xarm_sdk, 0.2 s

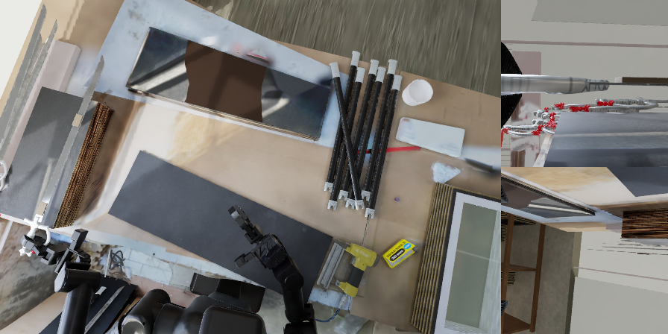R 358 107 226, 53 84 -2, -6 6 100, 85. L -22 844 184, 13 99 -1, 0 -1 -100, 15. Camera 417 52 1190, 11 4 -99, 31 -95 0
right.set_servo_cartesian([357.8, 106.8, 225.8, 91.0, 4.8, 147.7])
right.set_gripper_position(703)
left.set_servo_cartesian([-22.0, 844.2, 183.9, -90.8, -0.1, -7.5])
left.set_gripper_position(127)

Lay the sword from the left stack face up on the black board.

right.set_servo_cartesian([370.1, 170.4, 243.3, 87.6, 19.6, 154.0])
right.set_gripper_position(649)
left.set_servo_cartesian([-23.3, 803.0, 238.4, -90.5, 0.0, -12.7])
left.set_gripper_position(0)
